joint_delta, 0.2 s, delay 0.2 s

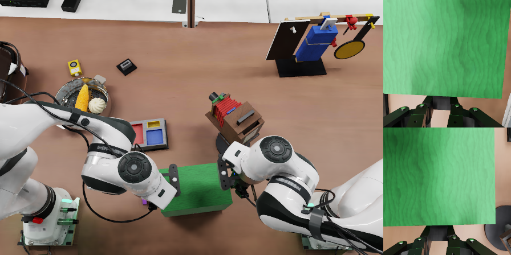R joints 40 -37 44 -161 36 134 -44, 61 -156 192, 0 13 -99, 99 15 2, 26. L joints -113 -17 24 -150 15 134 -19, 23 115 197, 5 0 -100, -99 -16 -5, 25. Camera -151 -7 1105, 42 0 -91, 2 -100 1

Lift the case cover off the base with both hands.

R515537492485537557470475 L493509518477466536534475
